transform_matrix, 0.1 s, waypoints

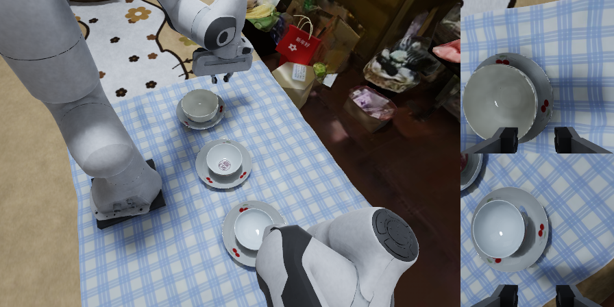R 329 25 167, -18 14 -97, 75 -63 -23, 31. L 370 626 154, -18 -3 -98, 98 -1 -17, 30. Camera 151 -3 774, 19 47 -86, 93 -37 0
right matrix: 0.642 0.746 -0.179 0.329 0.767 -0.626 0.140 0.025 -0.007 -0.227 -0.974 0.167; gripper: 0.031
left matrix: 0.007 0.985 -0.175 0.370 0.999 -0.012 -0.029 0.626 -0.031 -0.175 -0.984 0.154; gripper: 0.030

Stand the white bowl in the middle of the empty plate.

right matrix: 0.642 0.747 -0.176 0.329 0.767 -0.626 0.141 0.025 -0.005 -0.225 -0.974 0.167; gripper: 0.030
left matrix: 0.003 0.978 -0.208 0.364 1.000 -0.003 -0.002 0.626 -0.003 -0.208 -0.978 0.147
